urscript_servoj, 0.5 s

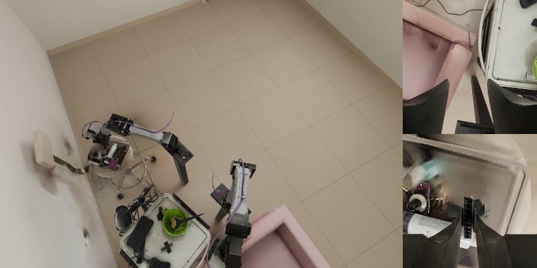R joints -60 173 119 -7 -8 -11, 295 -708 -233, 35 -35 -87, -73 -68 -2, 17. L joints 35 64 71 -59 16 17, 236 350 245, 64 11 -76, 20 -98 3, 48. Camera 246 259 1342, -30 -30 -91, -71 70 0
servoj([-1.0444, 3.0272, 2.0847, -0.1255, -0.1332, -0.1856]) # right
rq_move(206) # right
servoj([0.6094, 1.1243, 1.2411, -1.0280, 0.2744, 0.2993]) # left
rq_move(115) # left

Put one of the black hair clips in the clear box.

servoj([-1.0562, 3.1200, 2.1558, -0.0951, -0.1223, -0.1751]) # right
rq_move(255) # right
rq_move(113) # left
